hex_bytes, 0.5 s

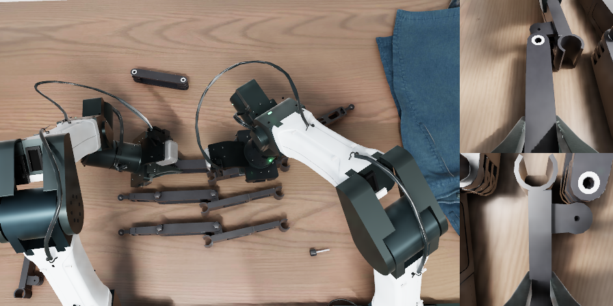R 9 878 279, -31 95 -6, -19 0 98, 11. L -131 882 289, 81 59 2, 3 -1 -100, 19. Camera 907, -2 94 34, 100 2 0

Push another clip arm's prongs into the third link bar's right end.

7FA801814800800800FFF7F97FF7F5800800800DFE
